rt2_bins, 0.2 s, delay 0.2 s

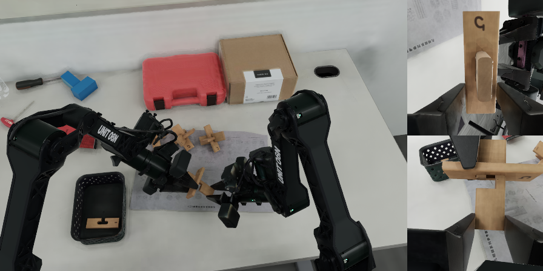R 248 -86 116, 29 81 -51, 91 -40 -12, 29. L 251 -27 147, -32 -77 -55, -13 -54 83, 28. Camera -136 -28 949, 56 -5 -83, -9 -100 0

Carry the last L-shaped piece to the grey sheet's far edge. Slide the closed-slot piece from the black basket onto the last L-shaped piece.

0 128 128 128 128 128 128 255 125 123 124 128 128 128 253
